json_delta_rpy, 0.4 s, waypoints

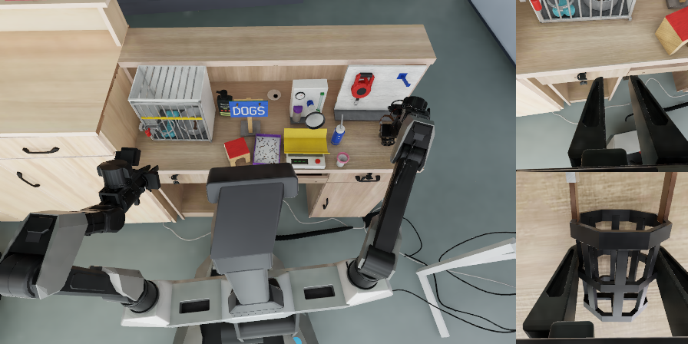R 491 -579 44, 37 -7 -93, -18 -98 0, 52. L 315 266 265, 82 -18 -55, -19 -98 4, 19. Camera -109 -16 997, 46 -3 -89, -10 -100 -2

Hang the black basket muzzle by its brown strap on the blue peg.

{"right": {"position": {"x": 10.0, "y": -13.1, "z": 47.4}, "rotation": {"roll": -5.3, "pitch": -27.9, "yaw": 2.9}, "grip": 0.10}, "left": {"position": {"x": 0.0, "y": -0.1, "z": -0.1}, "rotation": {"roll": -0.1, "pitch": 0.0, "yaw": 0.0}}}
